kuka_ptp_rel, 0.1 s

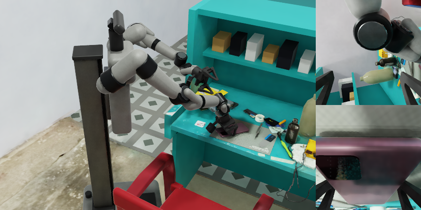R joints -38 -8 -46 -40 -124 -41 -24, 596 31 16, 39 9 -92, -26 97 -2, 78. L joints -23 69 -43 -123 -41 -14 3, 498 72 274, 57 -78 -25, -14 21 -97, 90. Torso joints 601. Base. Camera 30 -1476 1248, 10 82 -56, 99 -12 0

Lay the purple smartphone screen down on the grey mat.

R: PTP_REL {A1 -1.30, A2 -1.33, A3 -1.05, A4 3.61, A5 0.89, A6 1.58, A7 1.68}
R: GRIP(37.1)
L: PTP_REL {A1 0.26, A2 0.06, A3 0.01, A4 -0.09, A5 -0.01, A6 -0.05, A7 -0.06}
L: GRIP(90.0)
